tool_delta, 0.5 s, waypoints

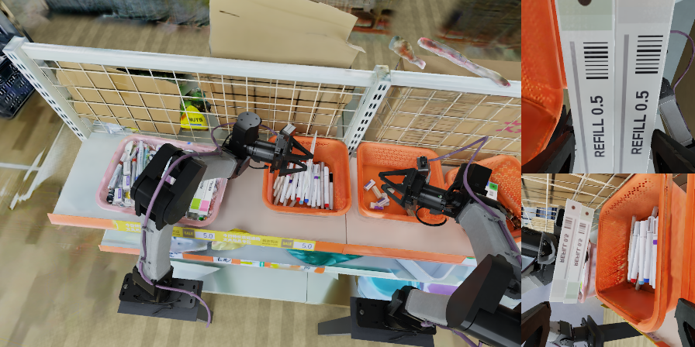R 335 713 355, -78 33 53, 42 91 5, 81. L 134 721 418, 97 7 -23, 9 -99 7, 51. Camera 909, 2 88 47, 100 -2 0

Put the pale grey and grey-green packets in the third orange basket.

R465453570528481518501 L494518505493494508495
